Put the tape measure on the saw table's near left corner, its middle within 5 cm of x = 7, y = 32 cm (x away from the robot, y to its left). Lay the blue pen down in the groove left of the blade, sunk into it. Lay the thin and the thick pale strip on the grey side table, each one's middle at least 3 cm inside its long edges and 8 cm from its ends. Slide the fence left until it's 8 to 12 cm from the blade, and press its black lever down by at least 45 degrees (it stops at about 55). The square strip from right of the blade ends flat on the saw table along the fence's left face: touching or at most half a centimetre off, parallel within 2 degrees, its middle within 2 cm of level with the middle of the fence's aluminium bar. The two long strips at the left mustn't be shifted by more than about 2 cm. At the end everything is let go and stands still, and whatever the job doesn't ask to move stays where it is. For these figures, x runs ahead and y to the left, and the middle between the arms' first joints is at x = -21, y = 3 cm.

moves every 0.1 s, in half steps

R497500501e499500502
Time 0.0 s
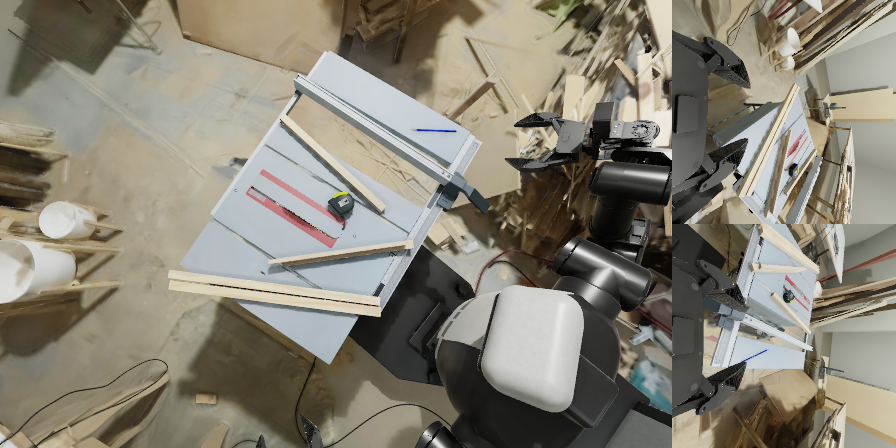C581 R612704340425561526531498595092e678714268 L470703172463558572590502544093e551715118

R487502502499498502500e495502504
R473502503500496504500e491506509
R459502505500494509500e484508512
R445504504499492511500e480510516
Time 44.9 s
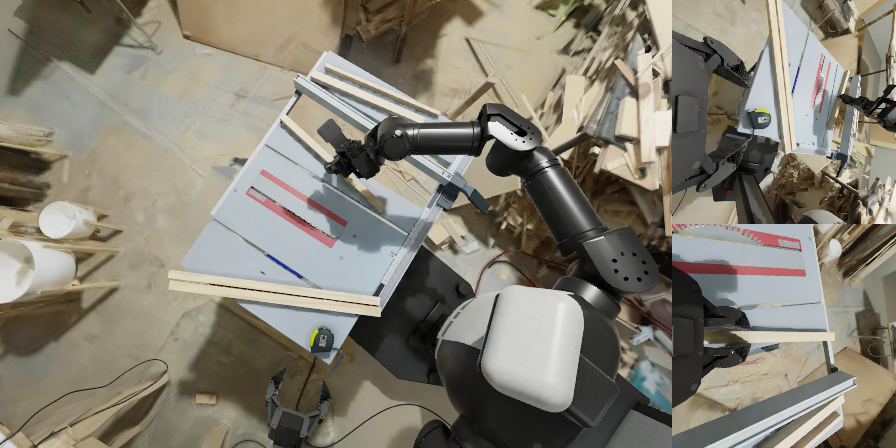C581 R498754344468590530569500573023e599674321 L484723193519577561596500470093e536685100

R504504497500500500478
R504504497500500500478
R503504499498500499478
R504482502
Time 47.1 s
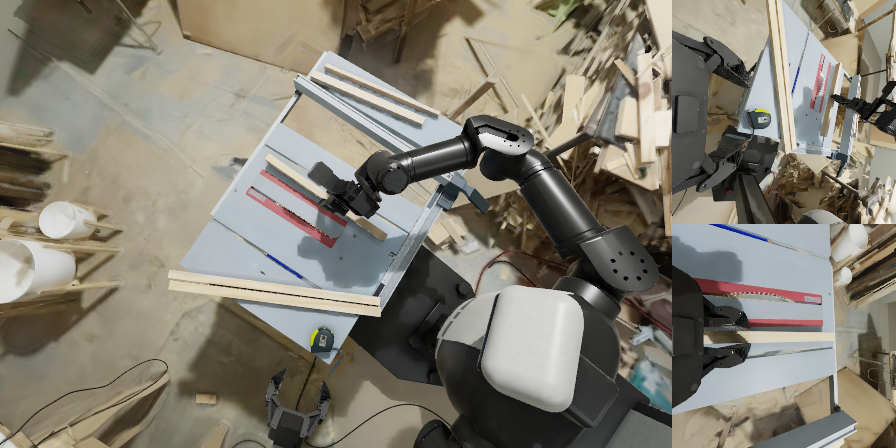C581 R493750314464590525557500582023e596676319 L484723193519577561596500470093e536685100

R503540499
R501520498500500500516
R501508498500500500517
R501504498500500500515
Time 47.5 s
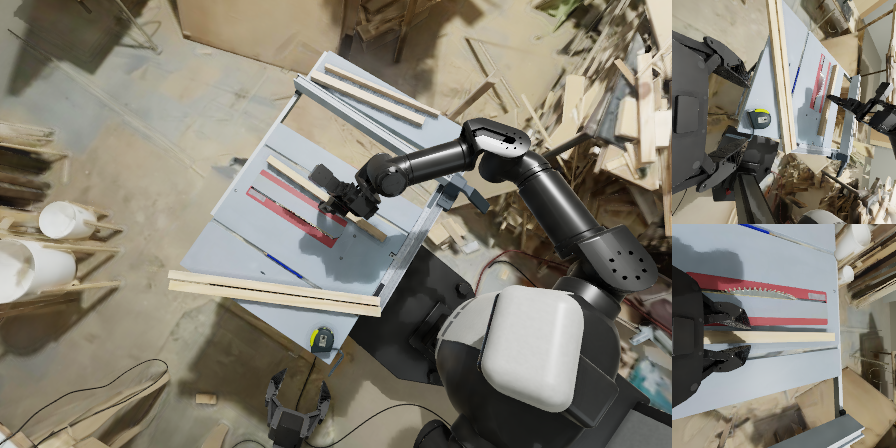C581 R493754314464590525557500582034e596678318 L484723193519577561596500470093e536685100

R501504498500500500507
R501504498
R501504498
R501504498
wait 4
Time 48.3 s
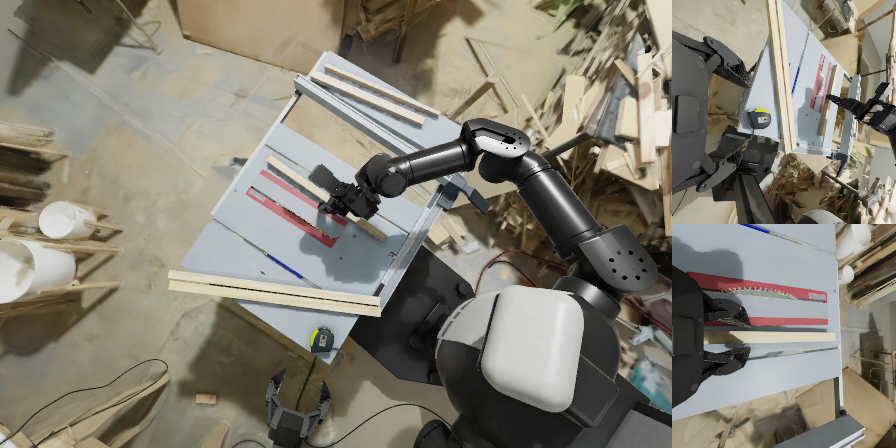C581 R493754314464590525557500582038e596678318 L484723193519577561596500470093e536685100

hold
R511472504
R523442508
R544410524498502499500
R562398532
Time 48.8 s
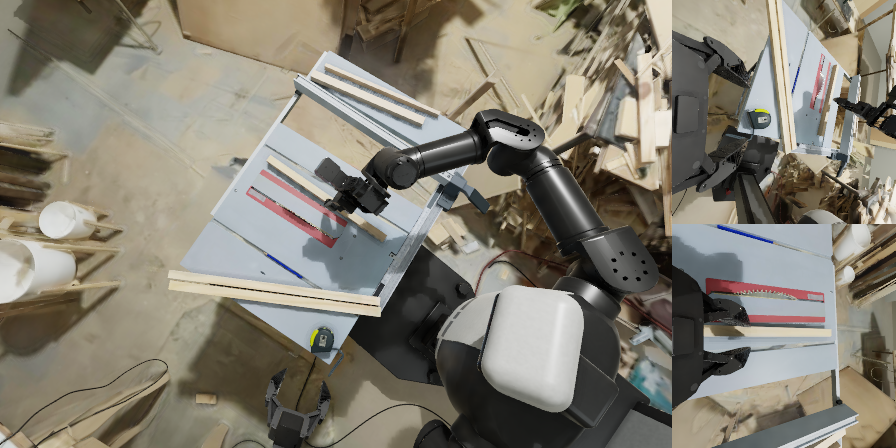C581 R501743315466591524557500582038e602674322 L484723193519577561596500470093e536685100

R589424545499500497500
R610458549496500495500
R623484554495500493508
R623488554497500494508
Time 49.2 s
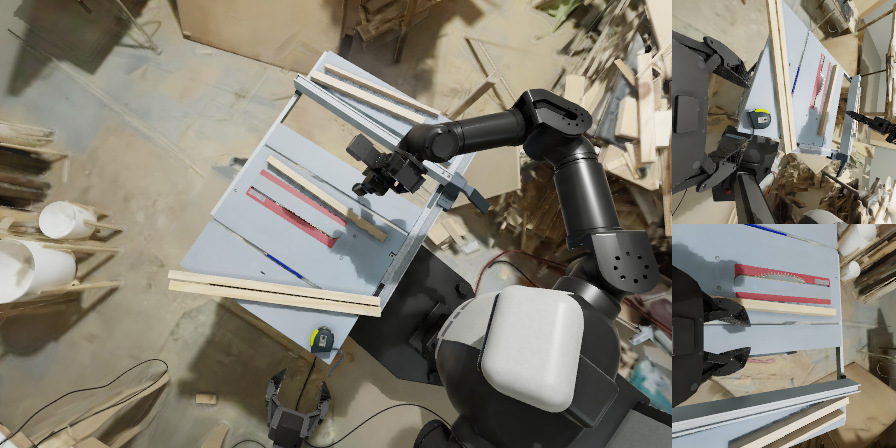C581 R523736325469593521557500582042e622668328 L484723193519577561596500470093e536685100

R623492550497502494510
R623492550495502493506
R624494548495500493507
R624492553495502493505
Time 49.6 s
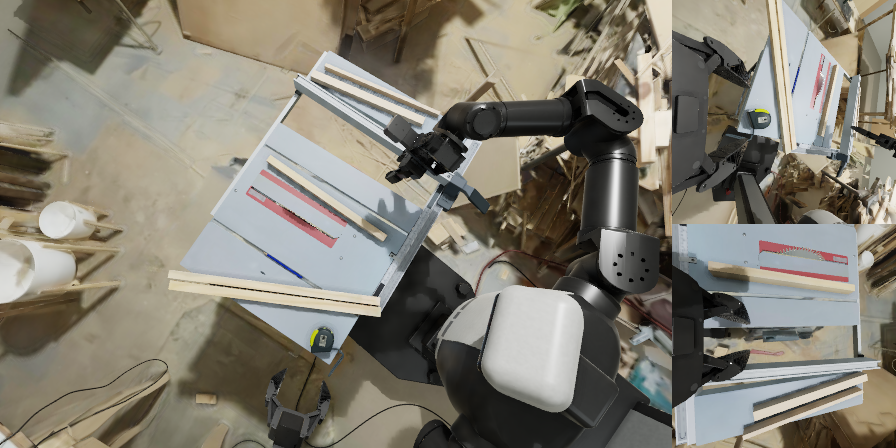C581 R548735334474595518556500583051e642664329 L484723193519577561596500470093e536685100

R621492551495502493506
R614492549496502495505
R590492540497502496505
R569492531
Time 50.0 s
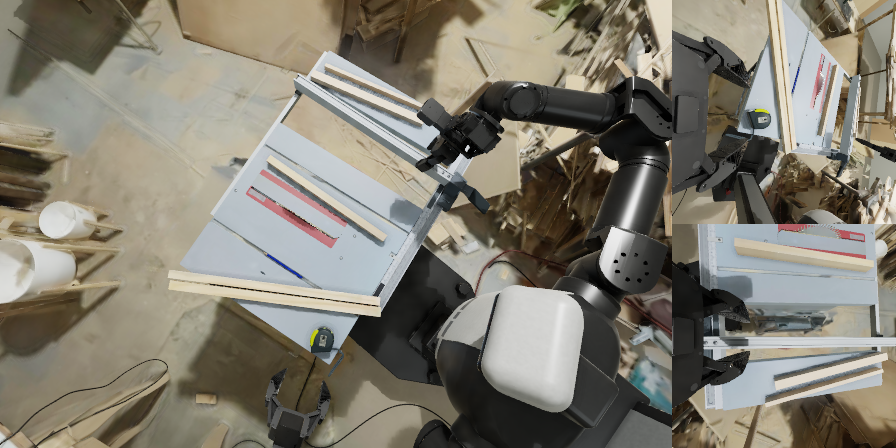C581 R568735342478596515557500582057e657660325 L484723193519577561596500470093e536685100

R534494517
R513494509
hold
hold
R501496503
R501496503
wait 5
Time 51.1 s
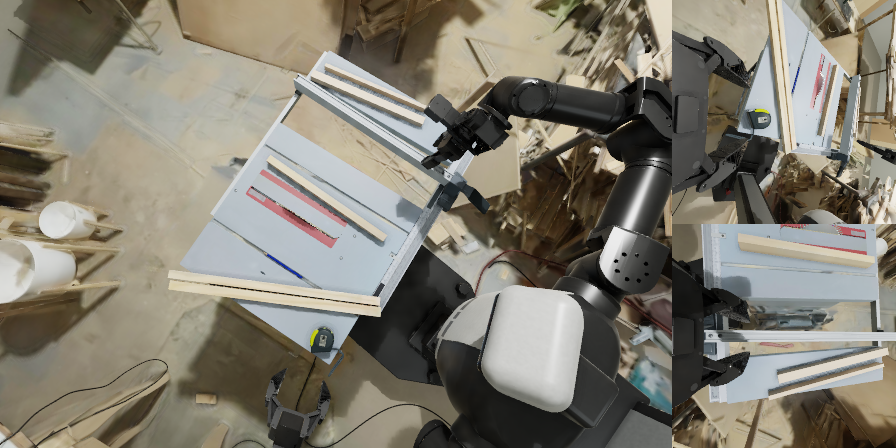C581 R571734343478596515557500582058e660659324 L484723193519577561596500470093e536685100

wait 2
R512522491
R521546482
R530560475
R528560474
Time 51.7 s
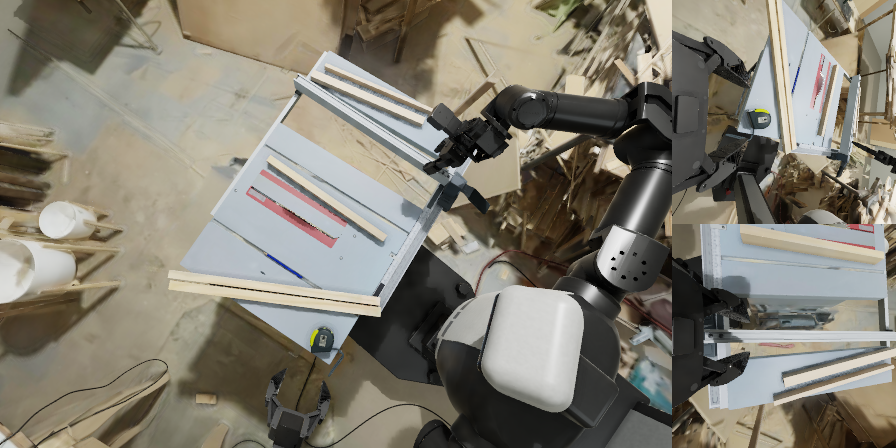C581 R574741341477596516557500582058e663660322 L484723193519577561596500470093e536685100

R519550483
R512544491
R505526496499500497460
R505512496499500497460
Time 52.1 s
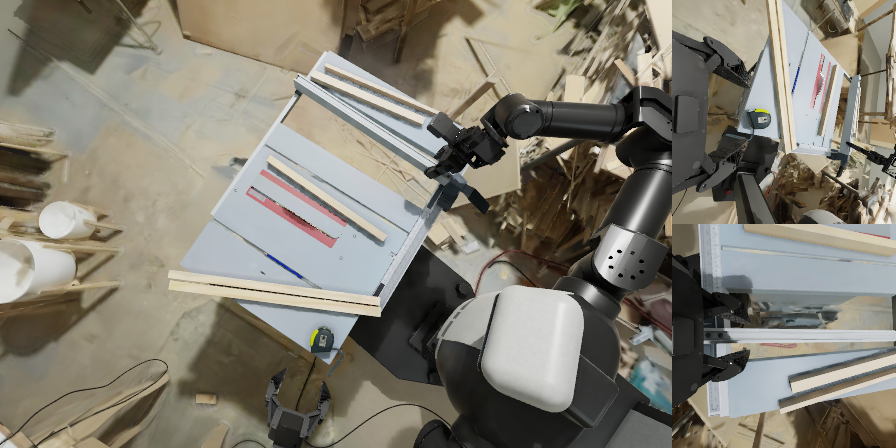C581 R576748340478596516557500582050e665660322 L484723193519577561596500470093e536685100

R499504497498500499460
R501504498498498499469
R502504501501500498472
R502504501501500498472
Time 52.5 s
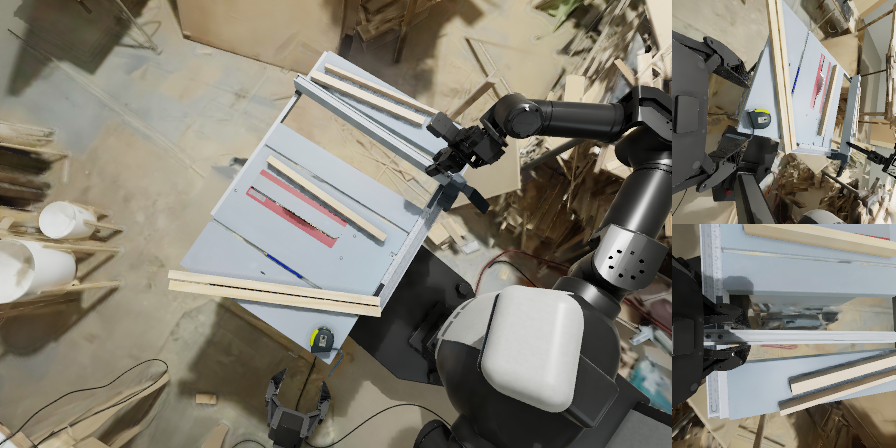C581 R576748339478597514557501582029e664661322 L484723193519577561596500470093e536685100

R502504501501500498472
R487504474
R471504450
R450504417
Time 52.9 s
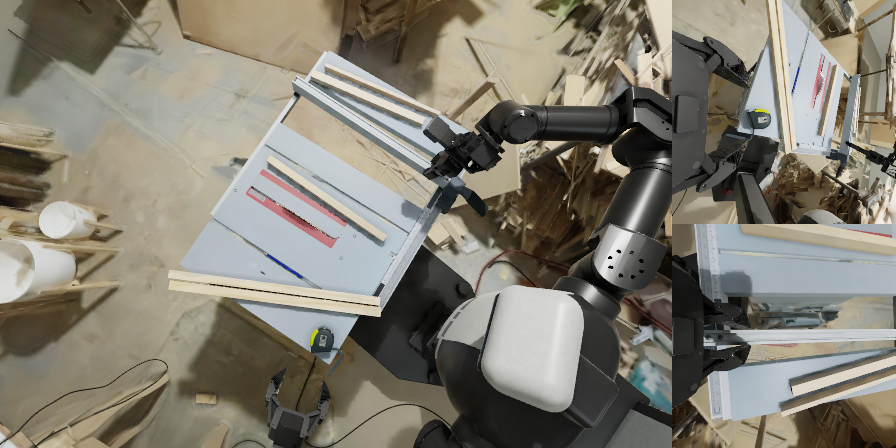C581 R574748335480596517559498581030e662662323 L484723193519577561596500470093e536685100

R438504397496496503490
R435504391496494503490
R435504391495494502490
R434504393495496502490
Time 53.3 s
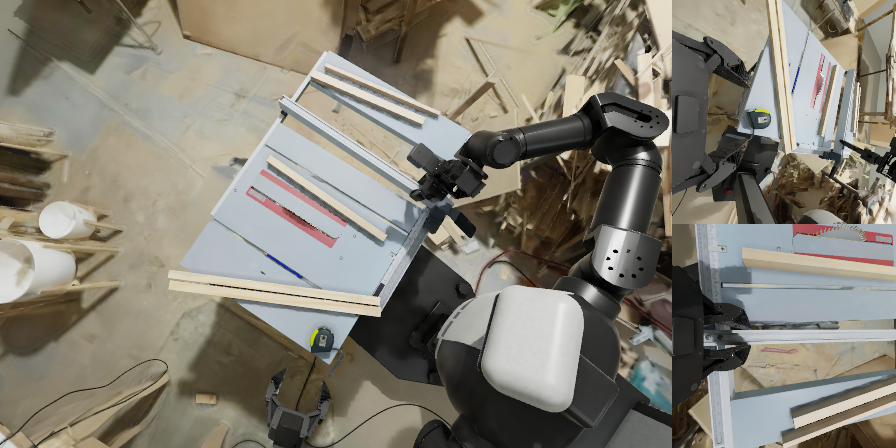C581 R563748318480597517559498581030e653666326 L484723193519577561596500470093e536685100

R435504394496496503490
R437504394496496503490
R436504396496496503490
R440504401
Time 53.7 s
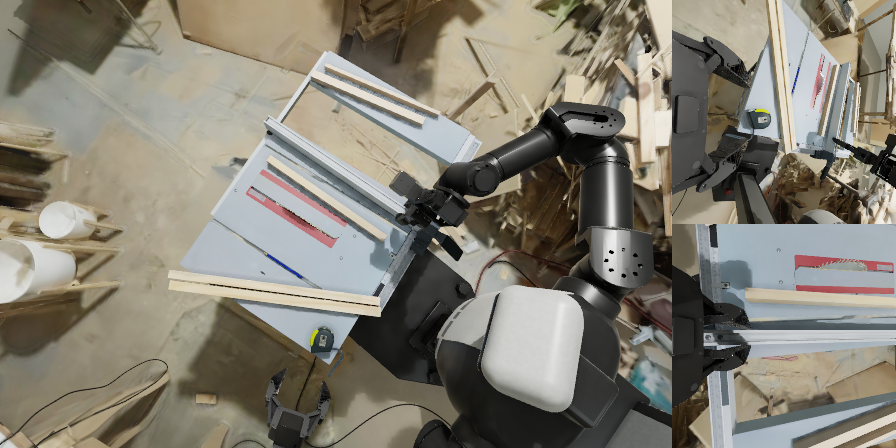C581 R551748300480596517558498581030e639672328 L484723193519577561596500470093e536685100

R446504408
R458504431
R471504450e452496501
R479504463e460486503
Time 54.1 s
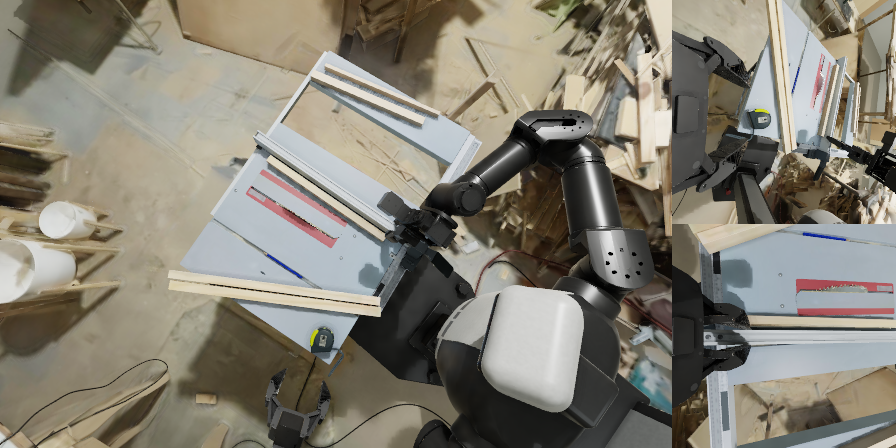C581 R544748289479596516558499582029e628675328 L484723193519577561596500470093e536685100

R483504468
R489504478498498499520
R495504488498498499520
R499504493498500499518
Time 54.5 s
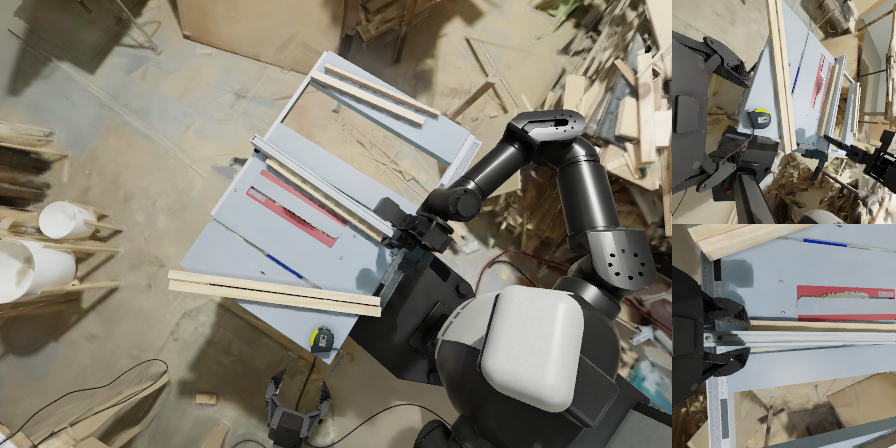C581 R542748286479597515557500582043e624675328 L484723193519577561596500470093e536685100

R500502496500500500507
R500502496
R500502496
R499502497
R501502498
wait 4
R511474492
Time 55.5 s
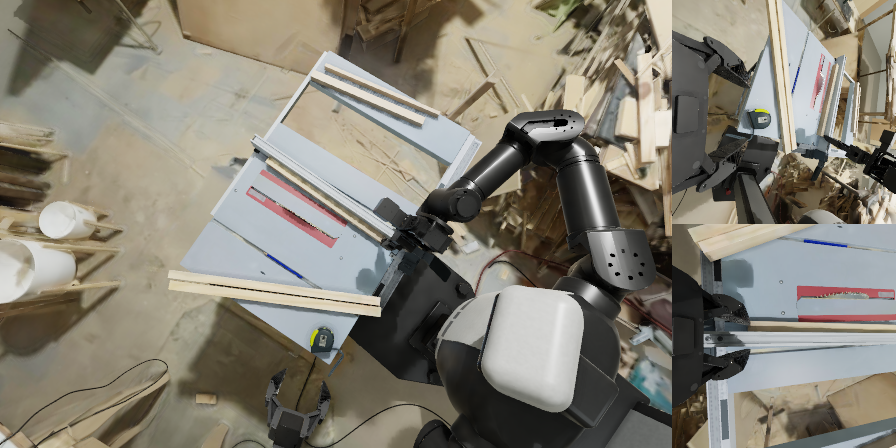C581 R543747285479597515557500582047e624674328 L484723193519577561596500470093e536685100

R519446486
R546438466490492497484
R572446448483486493484e544446511
R592468437478482490469e557450509
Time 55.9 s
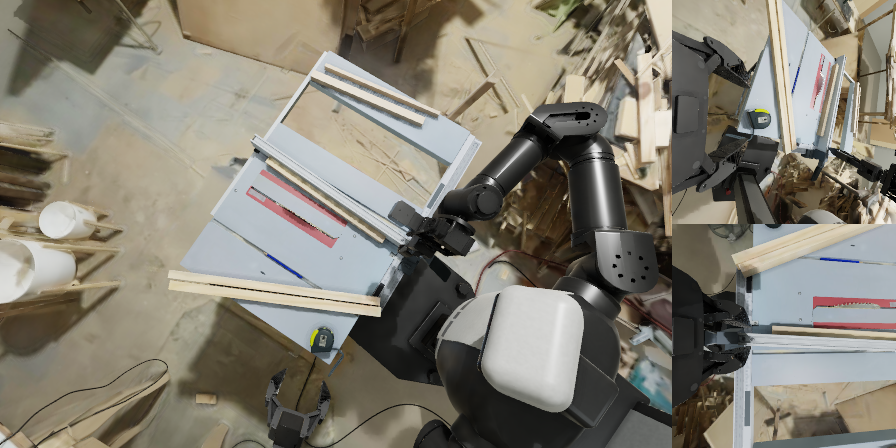C581 R555738277483598505551505586033e631668329 L484723193519577561596500470093e536685100

R601486433476478489477
R608498429477478487471
R608498429479482488481
R592512437484486491491
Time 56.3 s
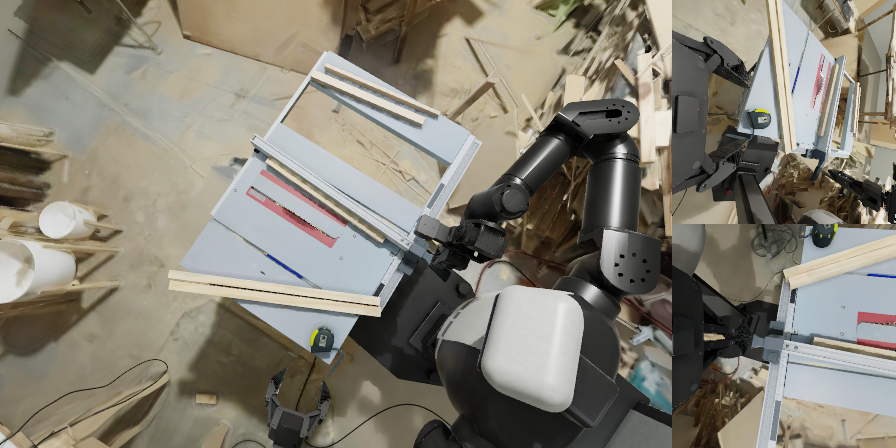C581 R575737263491599488540514591000e642666329 L484723193519577561596500470093e536685100

R575524450488492493500
R544548470493496496500
R518564487
R506568497e491518500
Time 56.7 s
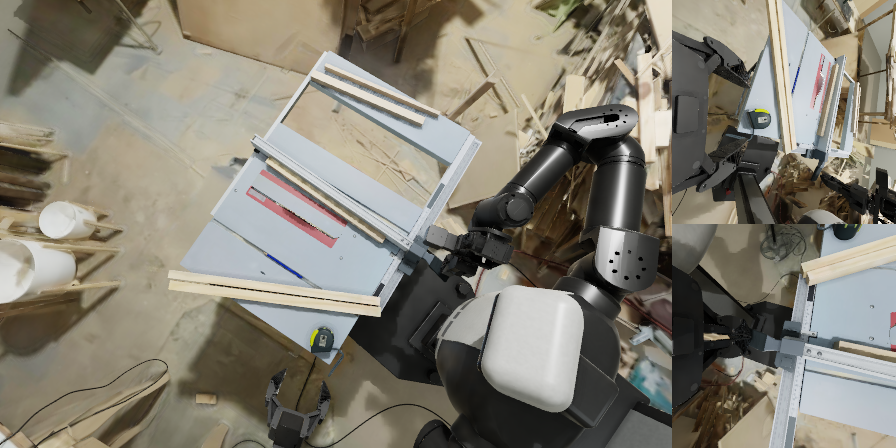C581 R582747258492598484537517591000e646669327 L484723193519577561596500470093e536685100

R501564498e486516501
R492558507
R484556512
R478550515
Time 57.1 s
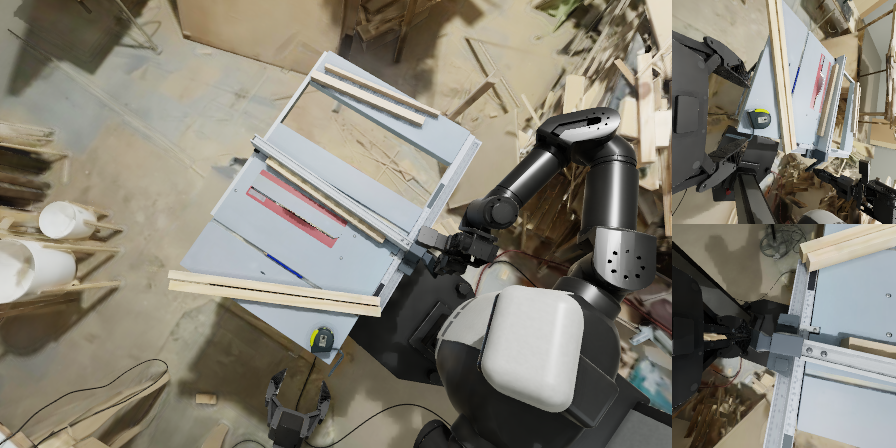C581 R580758259493598484537518591000e643672327 L484723193519577561596500470093e536685100

R474546518
R475534516
R479524513
R488512509
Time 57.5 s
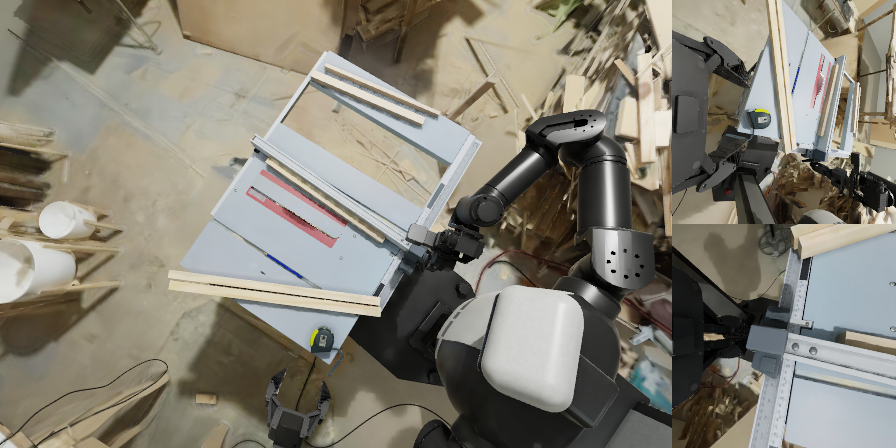C581 R576763262493598484538518591000e640674327 L484723193519577561596500470093e536685100

R494504506
R502498501
R506494497
R505496498
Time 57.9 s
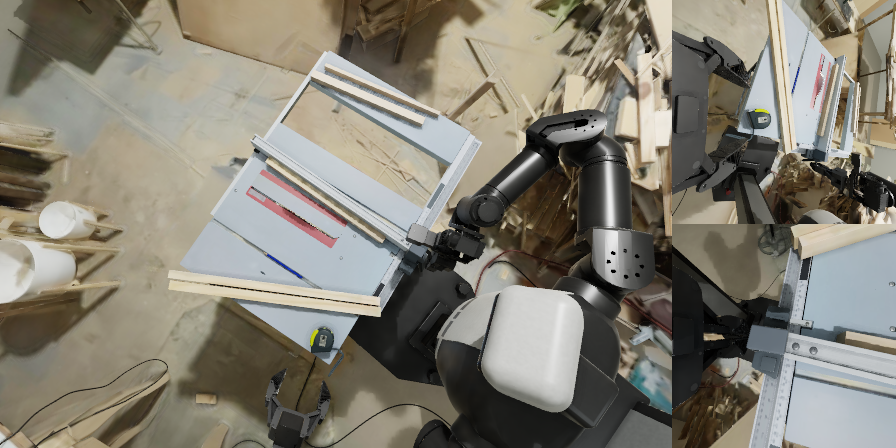C581 R576763262493598484537517591000e640674327 L484723193519577561596500470093e536685100

hold
hold
hold
R511470492
R521442487
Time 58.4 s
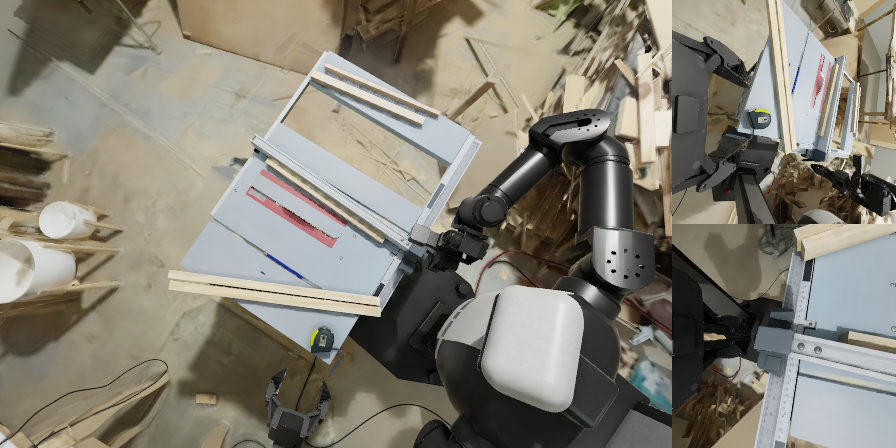C581 R579760261494599484538517591000e642672327 L484723193519577561596500470093e536685100

R516400488499498502514
R509378496501500503505
R500378534507500508521
R498388565510500510517
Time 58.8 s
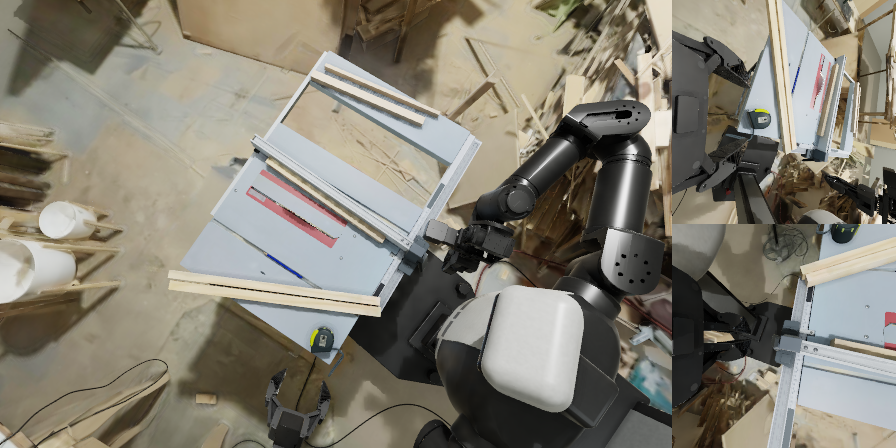C581 R582738263494599485537517591012e649664327 L484723193519577561596500470093e536685100

R495414600515504515540
R494436615518504517537
R496456598514506512540
R496466573509504509528
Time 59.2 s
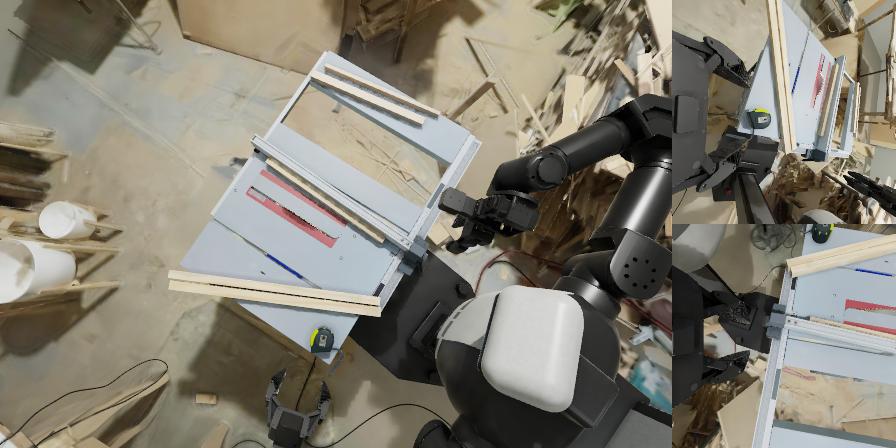C581 R582726282485599494537511592058e663657323 L484723193519577561596500470093e536685100

R498480537504502505517
R496490511501502503507
hold
hold
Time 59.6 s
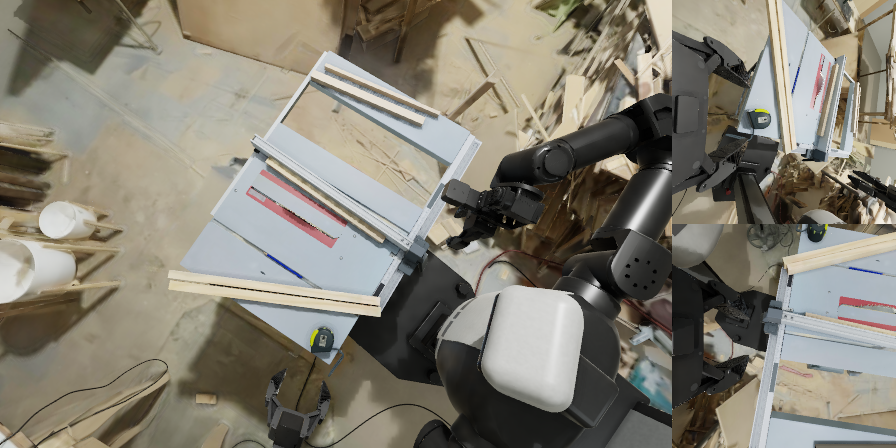C581 R582725285484599495538511592070e665656321 L484723193519577561596500470093e536685100

hold
hold
hold
hold
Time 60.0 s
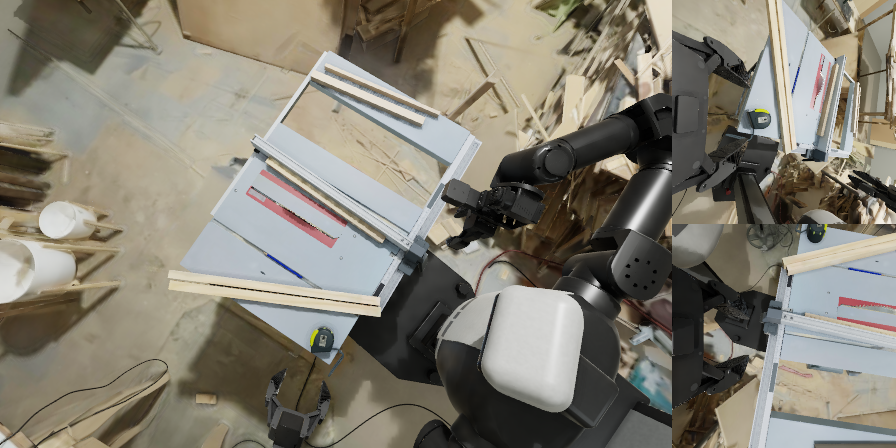C581 R582724285483598495538511592070e665656321 L484723193519577561596500470093e536685100

hold
hold
hold
hold
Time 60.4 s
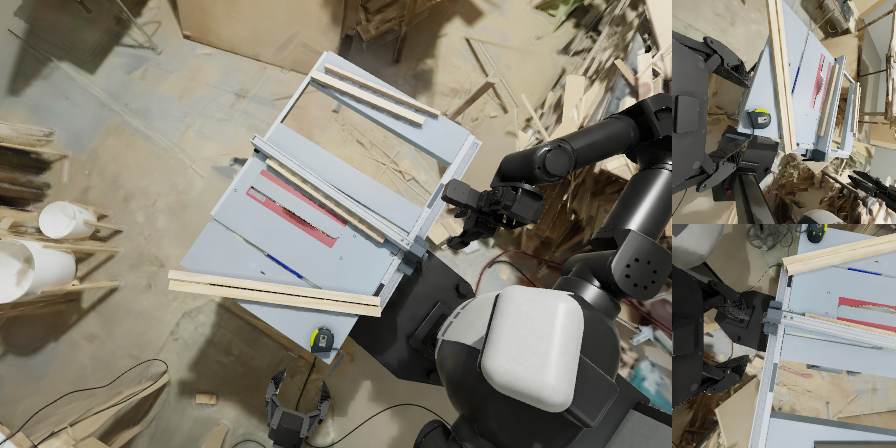C581 R582724285483598495538511592070e665656321 L484723193519577561596500470093e536685100

hold
hold
hold
hold
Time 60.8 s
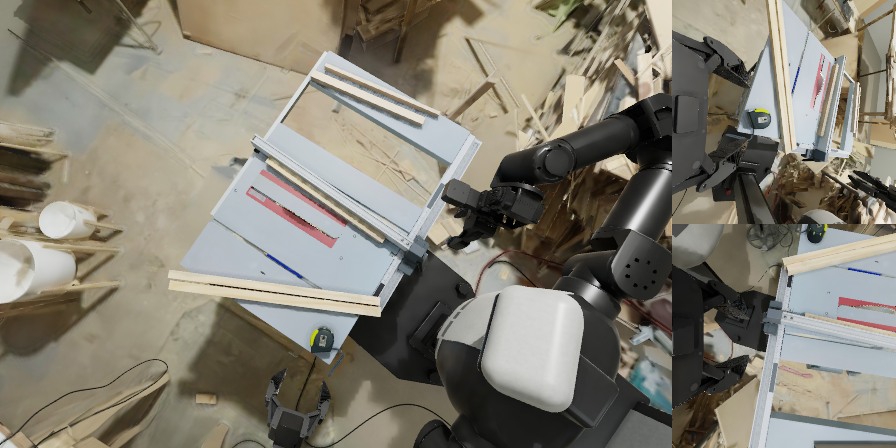C581 R582724285483598495538511592070e665656321 L484723193519577561596500470093e536685100

done
